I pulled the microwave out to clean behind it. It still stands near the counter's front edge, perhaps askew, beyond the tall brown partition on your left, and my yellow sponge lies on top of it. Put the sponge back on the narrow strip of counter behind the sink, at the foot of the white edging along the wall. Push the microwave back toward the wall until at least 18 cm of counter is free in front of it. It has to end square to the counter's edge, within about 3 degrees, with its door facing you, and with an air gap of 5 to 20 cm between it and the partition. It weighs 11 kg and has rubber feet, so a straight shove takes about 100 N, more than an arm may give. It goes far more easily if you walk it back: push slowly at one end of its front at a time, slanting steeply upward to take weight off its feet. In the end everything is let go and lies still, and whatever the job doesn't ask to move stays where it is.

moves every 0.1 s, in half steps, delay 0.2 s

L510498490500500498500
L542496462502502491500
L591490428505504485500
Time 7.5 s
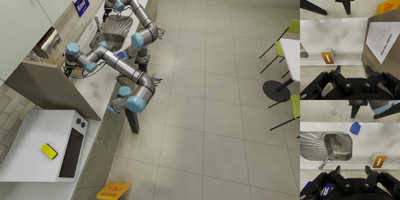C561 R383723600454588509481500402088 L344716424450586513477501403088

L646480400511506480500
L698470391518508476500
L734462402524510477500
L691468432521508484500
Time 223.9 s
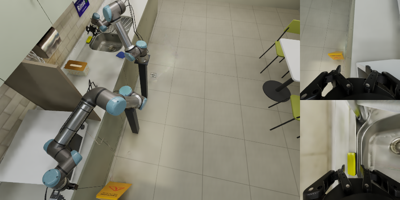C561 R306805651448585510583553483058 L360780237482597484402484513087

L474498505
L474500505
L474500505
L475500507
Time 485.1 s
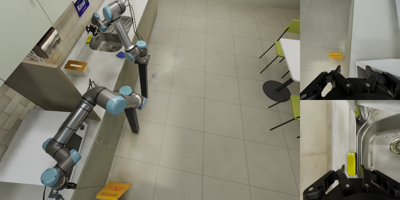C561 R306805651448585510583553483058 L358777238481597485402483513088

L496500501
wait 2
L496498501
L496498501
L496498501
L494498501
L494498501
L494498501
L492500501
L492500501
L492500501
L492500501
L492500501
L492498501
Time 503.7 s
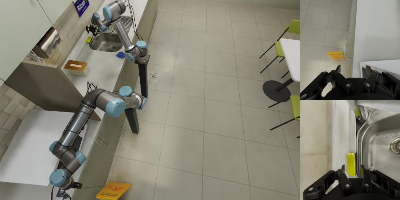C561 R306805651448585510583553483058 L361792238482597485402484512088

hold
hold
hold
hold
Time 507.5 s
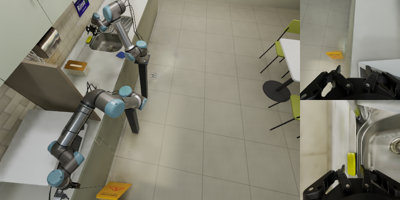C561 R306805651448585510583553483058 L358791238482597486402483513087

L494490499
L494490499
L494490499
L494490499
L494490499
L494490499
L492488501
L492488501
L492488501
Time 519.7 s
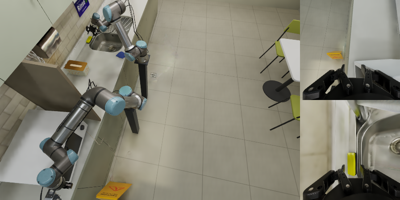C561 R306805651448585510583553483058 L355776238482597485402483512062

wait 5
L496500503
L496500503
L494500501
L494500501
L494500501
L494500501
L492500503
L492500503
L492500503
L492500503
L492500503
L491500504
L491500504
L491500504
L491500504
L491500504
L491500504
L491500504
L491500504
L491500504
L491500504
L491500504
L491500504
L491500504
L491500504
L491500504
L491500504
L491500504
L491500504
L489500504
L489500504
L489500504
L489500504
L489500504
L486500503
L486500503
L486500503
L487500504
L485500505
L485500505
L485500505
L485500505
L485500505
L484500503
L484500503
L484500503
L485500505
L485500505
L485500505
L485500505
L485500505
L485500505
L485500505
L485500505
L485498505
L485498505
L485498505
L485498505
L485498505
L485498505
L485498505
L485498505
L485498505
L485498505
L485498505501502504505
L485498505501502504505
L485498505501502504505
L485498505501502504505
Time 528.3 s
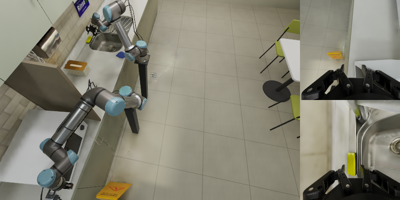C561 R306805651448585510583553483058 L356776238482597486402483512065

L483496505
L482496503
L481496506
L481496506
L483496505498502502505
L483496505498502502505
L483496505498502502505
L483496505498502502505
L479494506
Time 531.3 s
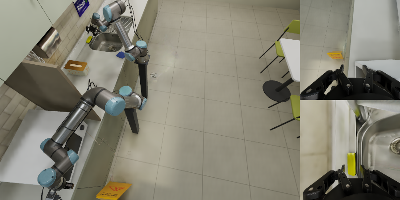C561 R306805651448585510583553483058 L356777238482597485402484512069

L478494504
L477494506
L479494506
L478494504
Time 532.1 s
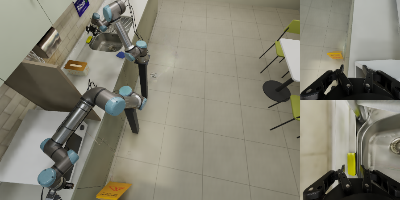C561 R306805651448585510583553483058 L356777238482597485402483512070

L478494504
L478494504500502502505
L478494504500502502505
L478494504500502502505
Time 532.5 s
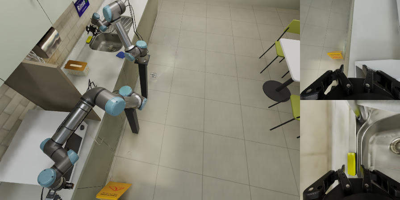C561 R306805651448585510583553483058 L356777238482597485402484512069

L478494504500502502505
L474492505
L474492505
L474492505
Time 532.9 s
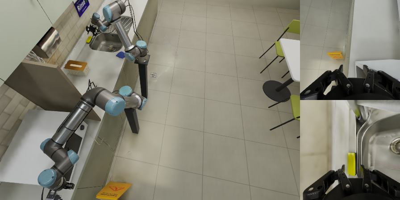C561 R306805651448585510583553483058 L356777238482597486402484512074

L474492505
L474492505
L474492505
L474492505
L474492505
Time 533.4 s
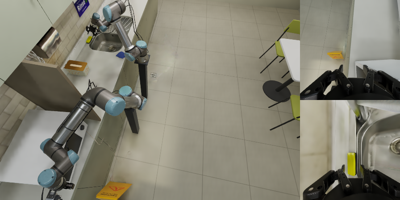C561 R306805651448585510583553483058 L356777238482597486402484512074

L474492505
L474492505
L474494505
L474492505
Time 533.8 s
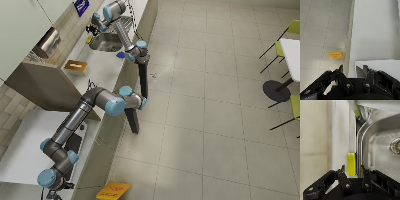C561 R306805651448585510583553483058 L356777238482597486402484512074

L475492507
L475492507
L474494505
L474494505
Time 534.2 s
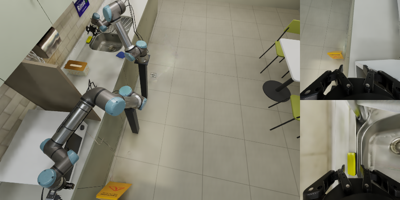C561 R306805651448585510583553483058 L356777238482597486402484512074

L474494505
L475494507498502502506
L475494507498502502506
L474494505498502502506
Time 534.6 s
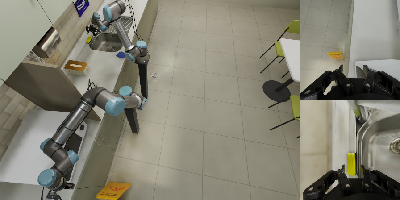C561 R306805651448585510583553483058 L356777238482597485402484512074

L474494505498502502506
L473492507
L471490507
L471490507
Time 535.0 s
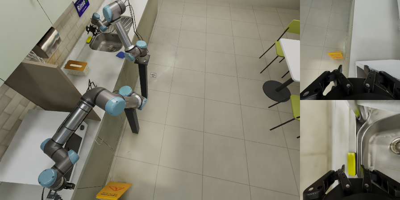C561 R306805651448585510583553483058 L357777238482597485402484512079

L471490507
L470492505
L470492505
L470492505
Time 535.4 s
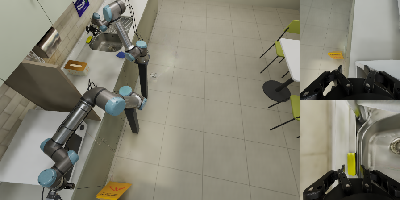C561 R306805651448585510583553483058 L357777238483597485402484512079

L470492505
L470492505
L473494507
L500500500500500500500
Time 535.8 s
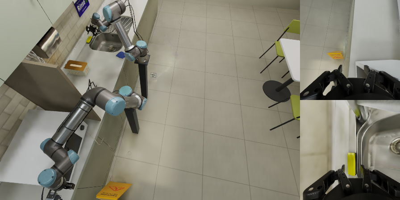C561 R306805651448585510583553483058 L357777238483597485402484512079

L500500500
hold
hold
hold
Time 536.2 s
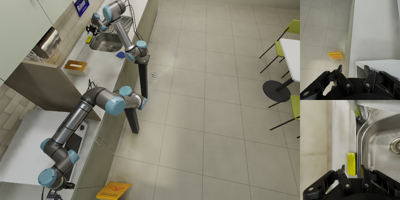C561 R306805651448585510583553483058 L357777238482597485402484512079

hold
L502500500500500500482
L504500499500500500482
L506500499500500500482
L508500501
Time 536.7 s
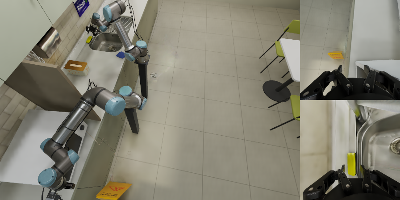C561 R306805651448585510583553483058 L357777238483597485402484512080

L510500500500500500495
L510500500
L512500500
L508494501
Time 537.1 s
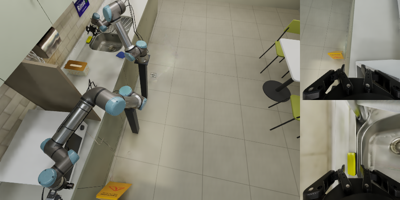C561 R306805651448585510583553483058 L357777238483597485402484512062

L508490501
L506488501
L504490501
L504492501
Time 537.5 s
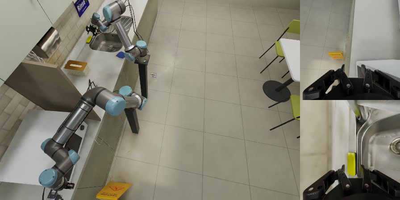C561 R306805651448585510583553483058 L358777238483597485402484512062

L504494501
L504494501
L504494501
L502496502
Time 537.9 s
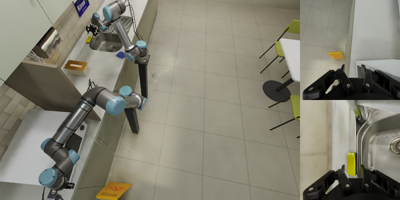C561 R306805651448585510583553483058 L358777238483597485402484512062

L502500500
hold
L496502501
L488502502500502502500
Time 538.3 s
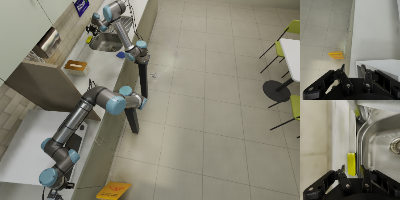C561 R306805651448585510583553483058 L359776238482597485402484512062

L484502503
L486502501
L488502500
L492502499
L494502499
L494502499
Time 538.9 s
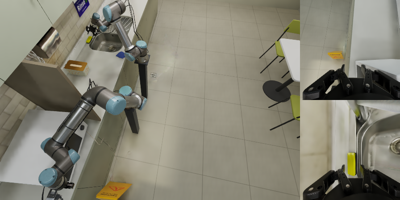C561 R306805651448585510583553483058 L358776238482597485402483512062

L494502499
L496502499
hold
hold
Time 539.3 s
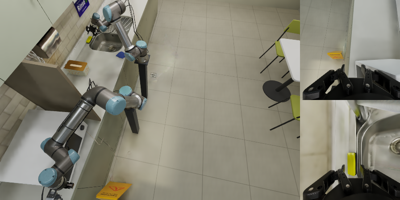C561 R306805651448585510583553483058 L357776238482597485402483512062

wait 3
L500500500
hold
L498500500
hold
L496500501
L496500501
L496500501
L496500501
L496500501
L496500501
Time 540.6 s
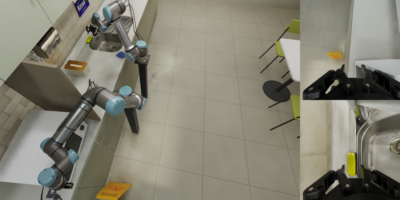C561 R306805651448585510583553483058 L356776238481597485402483512062

L496500501
L496500501
hold
L496500501
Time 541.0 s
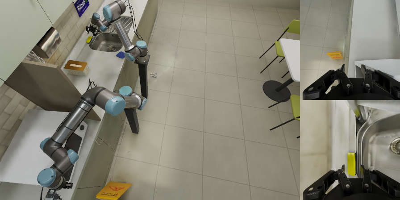C561 R306805651448585510583553483058 L356776238481597485402483512062

hold
L498500498
L498500498
L498500498
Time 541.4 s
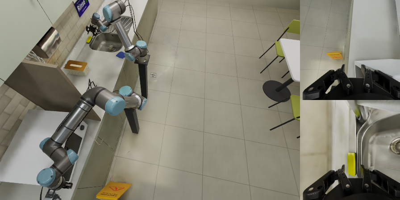C561 R306805651448585510583553483058 L355776238482597485402483512062

L498500500
L498500500
L496500501
L496500501
L494500501
L494500501
L492500501
L492500501
L490500502
L491500504
L491500504
L491500504
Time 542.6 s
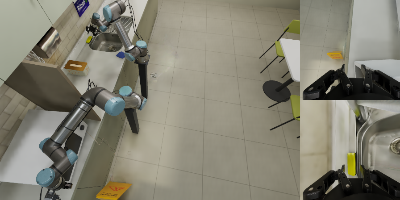C561 R306805651448585510583553483058 L355776238482597485402484512061

L491500504
L491500504
L491500504
L491500504
L491500504
L491500504
L491500504
L491500504
L491500504
L491500504
L491500504
L491500504
L491500504
L489500504
L489500504
L489500504
L489500504
L487500504
L487500504
L487500504
L487500504
L486500503
L484500503
L484500503
L484500503
L484500503
L485500505
L485500505
L485500505
L485500505
L485500505
L483500505
L483500505
L483500505
L483500505
L483500505
L485500505
L485500505
L483500505
L483500505501502504527
L483500505501502504527
L483498505501502504527
L485498505500502502527
L483498505501502504524
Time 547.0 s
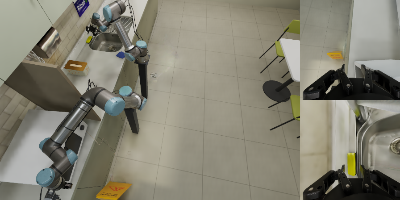C561 R306805651448585510583553483058 L355776238482597485402484512062

L478494504500502502520
L472492505499502504514
L465488506498502502505
L463486507
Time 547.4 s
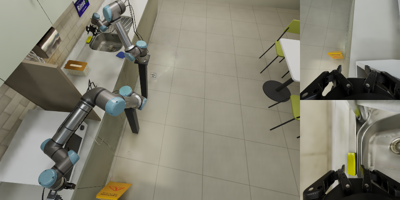C561 R306805651448585510583553483058 L357778238482597486402484512085

L463486507
L465488508
L467490508
L467490508
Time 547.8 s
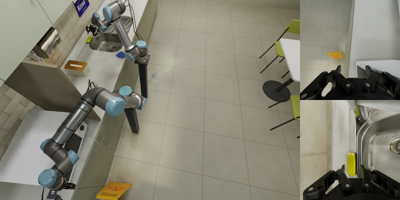C561 R306805651448585510583553483058 L357777237483597485402484511087

L467490508
L500500500500500500500
hold
L502500500
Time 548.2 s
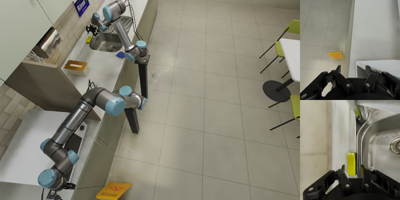C561 R306805651448585510583553483058 L357777237482597485402484512087

L504500501
hold
L508500501
L514500499
L516500499
L516504499
L512506500
L508508501
L506508501
L506508501
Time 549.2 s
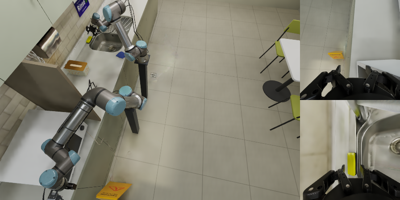C561 R306805651448585510583553483058 L358778237483597486402484512088

L504508499
L504508499
L504508499
L504510499
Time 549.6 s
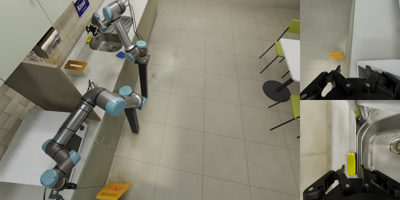C561 R306805651448585510583553483058 L359779237483597485402484512088

L504510501
L504512501
L504510501
L504510501
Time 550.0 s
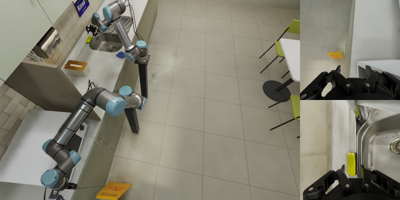C561 R306805651448585510583553483058 L358780237482597485402484512088

L504510499
L504510499
L504512499
L504512501
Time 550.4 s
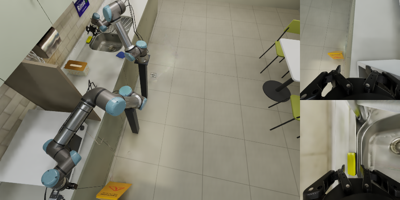C561 R306805651448585510583553483058 L359781237482597485402484512088

L504512501
L504508501
L504506499
L504504499
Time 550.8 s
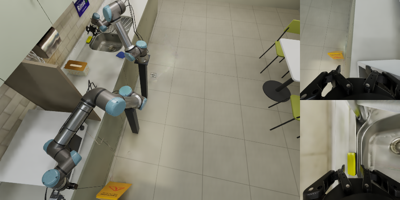C561 R306805651448585510583553483058 L359782237482597485402484512088

L504504499
L504502499
hold
hold
L498500500
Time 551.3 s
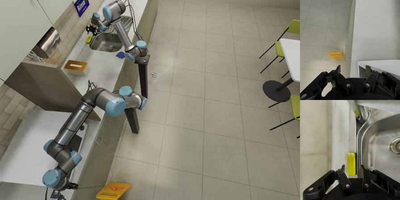C561 R306805651448585510583553483058 L359782237482597485402484512088

L492500501500502502500
L488500500
L488500500
L490500500
L492498499
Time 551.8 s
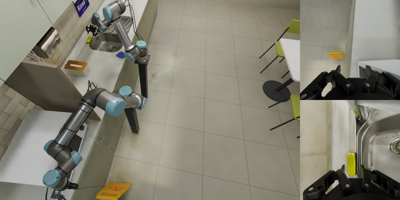C561 R306805651448585510583553483058 L359783237482597486402484512088

L494496499
L496496501
hold
hold
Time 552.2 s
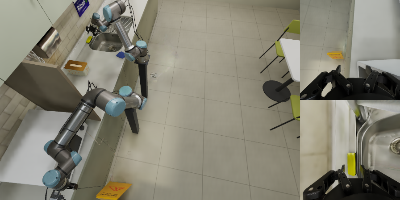C561 R306805651448585510583553483058 L358783237482597486402483513088

hold
hold
L500498500
hold
hold
L498500500
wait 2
L498500500
L498500498
L498500498
L498500498
L498500500
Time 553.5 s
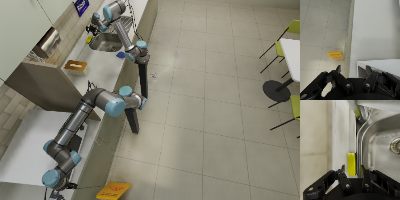C561 R306805651448585510583553483058 L357783238481597486402483513088

L498502500
L496504501
L496504501
L496504501
L496504501
L494502503
L494502503
L494502503
L494502501
L492502501
L492502501
L490502502
L491502504
L491502504
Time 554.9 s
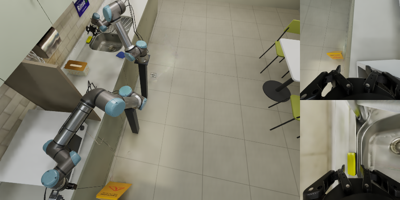C561 R306805651448585510583553483058 L357782237482597485402484512087

L491502504
L491502504
L491502504
L492502503
L492502503
L492502503
L491502504
L491502504
L491502504
L491502504
L491502504
L491500504
L491500504
L491500504
L491500504
L491498504
L491498504
L490498502
L490498502
L488498502
L488496502
L488496502
L488496502
L488496502
L488496502
L488496502
L488494502
L486494503
L486494503
L486494503
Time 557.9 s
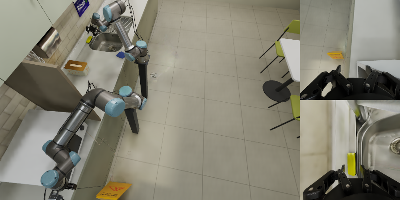C561 R306805651448585510583553483058 L357782237482597486402484512087

L486494503
L486494503
L486494503
L486494503
L486494503
L486494503
L486496503
L486496503
L486496503
L486496503
L486496503
L486496503
L486496503
L486496503
L486496503
L486496503
L486496503
L486496503
L486496503
L484494503
L484494503
L484494503
L484494503
L484494503
L484494503
L484492503
L484492503
L482492503
L482492503
L482492503
L482492503
L482492501
L482492501
L482492501
L482492501
L480492502
L480492502
L480492504
L480492504
L480490502
L480490502
L480490502
L480492504
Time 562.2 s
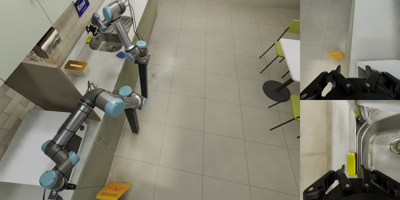C561 R306805651448585510583553483058 L357781237483597486402484512087

L480492504
L480492504
L480492504
L480494504
L480494504
L480494504
L480494504
L480494504
L480494504
L480494504
L480494504
L480494504
L480492504
L480492504
L478492504
L478492502
L478490502
L478490502
L478490502
L478492504
L478490504
L476490504
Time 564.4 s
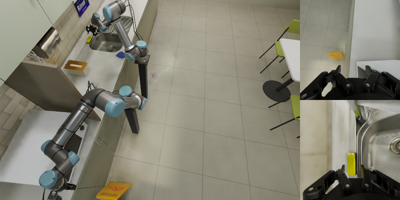C561 R306805651448585510583553483058 L357780237483597486402484512087

L476490502
L476490502
L476490502
L476490502
L476490502
L476490504
L476490504
L474490505
L474490503
L474490503
L474488503
L474488503
L474490505
L474490505
L474490505
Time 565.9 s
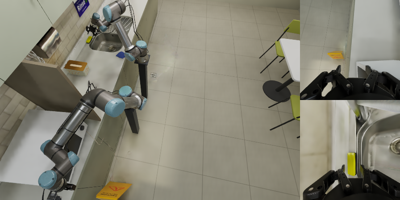C561 R306805651448585510583553483058 L357779236483597486402484512087

L474492505
L474492505
L474492505
L474492505
L474492505
L474492505
L474492505
L474492505
L474492505
L474492505
L476494504
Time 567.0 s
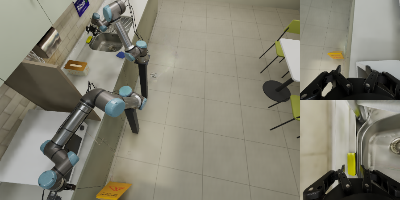C561 R306805651448585510583553483058 L357779236483597486402484512087

L474494505
L474494505
L474494505
L474492505
L474492505
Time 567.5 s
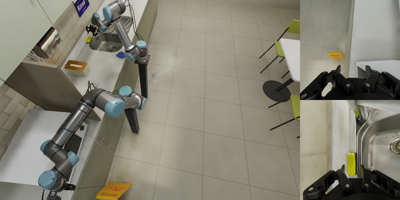C561 R306805651448585510583553483058 L357779236483597486402484512087

L474492505
L474492505
L474492505
L474490505
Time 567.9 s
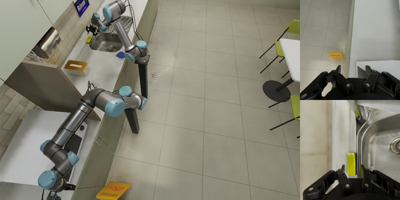C561 R306805651448585510583553483058 L357779236483597486402484512087

L474490505
L474492505
L474492505
L472492505
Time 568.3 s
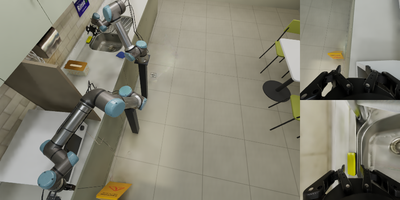C561 R306805651448585510583553483058 L357778236483597486402484512087

L472492505
L472490505
L472492505
L472492505
